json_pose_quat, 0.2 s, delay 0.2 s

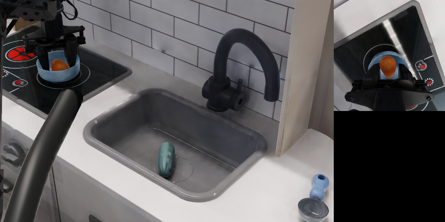R 329 306 90, -1 0 -100, -90 45 1, 35. Camera -147 -350 548, 62 54 -58, 66 -75 0
{"arm": {"position": [0.329, 0.306, 0.090], "rotation": [0.005, 0.526, -0.850, -0.003], "gripper": 0.035}}

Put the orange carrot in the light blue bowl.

{"arm": {"position": [0.329, 0.305, 0.143], "rotation": [0.003, 0.527, -0.850, -0.006], "gripper": 0.056}}
